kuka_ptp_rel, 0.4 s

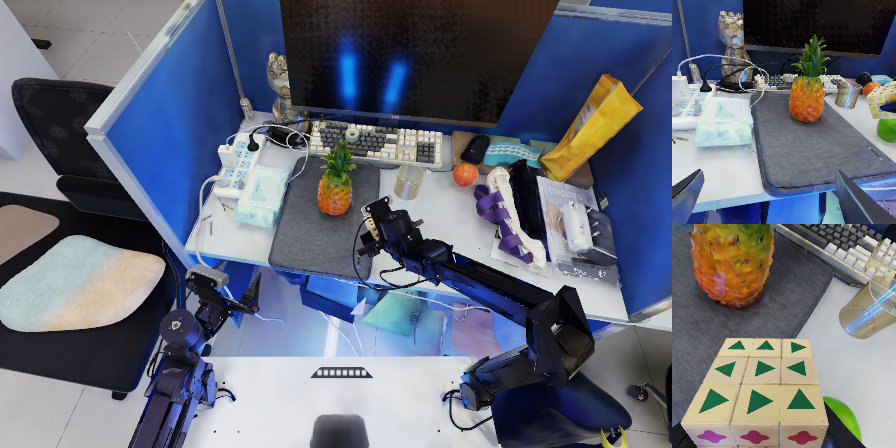R joints 36 84 52 -8 18 -2, 369 -106 129, 75 18 -64, 39 -89 21, 57. L joints -11 1 3 -4 13 -4, 232 224 164, 92 -39 -7, -38 -92 10, 88. Camera -116 19 902, 54 -1 -84, 0 -100 1

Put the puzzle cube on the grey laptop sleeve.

R: PTP_REL {A1 13.83, A2 23.47, A3 -2.01, A4 39.69, A5 21.99, A6 7.63}
R: GRIP(16.5)
